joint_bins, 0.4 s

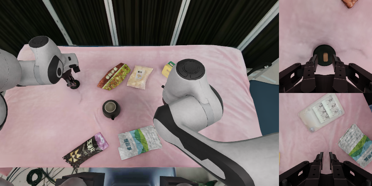R joints 47 -23 -34 -157 -18 137 103, 368 -149 188, 0 0 -100, -87 49 0, 14. L joints 18 24 -7 -127 6 152 25, 542 350 52, 1 0 -100, -90 -44 -1, 32. Camera 155 -34 851, 39 1 -92, 5 -100 1

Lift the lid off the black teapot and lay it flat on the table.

128 128 128 128 128 128 128 43 132 77 123 108 116 98 136 96
